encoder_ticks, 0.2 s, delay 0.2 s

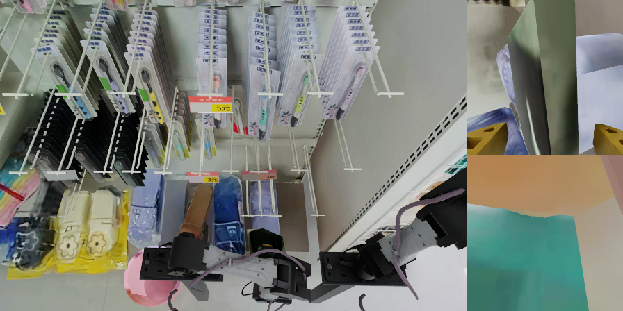R joints -65 91 95 -59 -48 -48, 272 -511 813, 85 -3 -53, -1 -100 3, 94. L joints -96 206 94 26 -63 6, 129 -17 105, 89 -12 -44, -43 8 -90, 60. Camera -175 89 1372, 50 2 -87, 3 -100 -1
1311,3080,3133,1377,1499,1500,94,961,4390,3119,2347,1327,2120,60

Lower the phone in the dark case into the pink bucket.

1311,3080,3133,1377,1499,1500,94,967,4390,3125,2344,1329,2123,17
